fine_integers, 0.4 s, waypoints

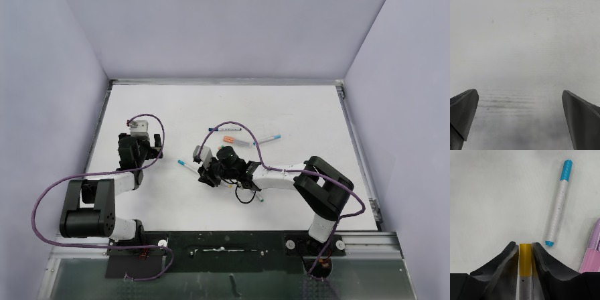R 231 94 67, 23 82 -52, 95 -31 -6, 11. L 367 315 70, 91 1 -42, 0 -100 -2, 92. Camera -164 13 954, 50 -1 -87, 0 -100 1
23094,9350,6693,-18826,-13200,-10047,1148,36698,31543,7010,-26340,123,-16880,9240

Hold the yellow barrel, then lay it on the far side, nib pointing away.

29862,8709,9672,-19426,-8242,-10115,0,36885,28648,8731,-27204,-1749,-17709,4674
